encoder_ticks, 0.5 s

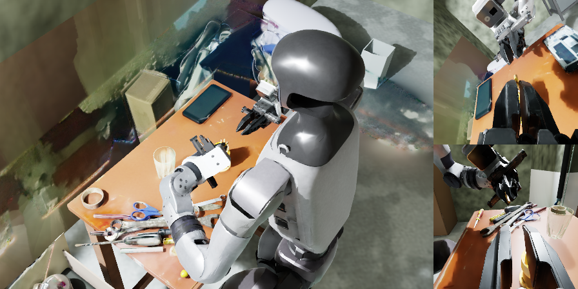R joints -24 -55 58 27 76 -46 78, 204 -104 119, 8 100 5, 100 -7 -3, 12. L joints -19 34 -25 -5 -2 -31 -55, 203 -28 131, 1 -98 -19, -75 12 -65, 3. Camera -278 606 1049, 41 -52 -75, -79 -61 -1
1770,1420,2707,2357,2914,1524,2935,12,1836,2430,1761,1991,2031,1696,1422,3

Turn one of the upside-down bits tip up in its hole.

1762,1408,2712,2421,2875,1527,2888,11,1801,2438,1745,1736,2165,2067,1385,0
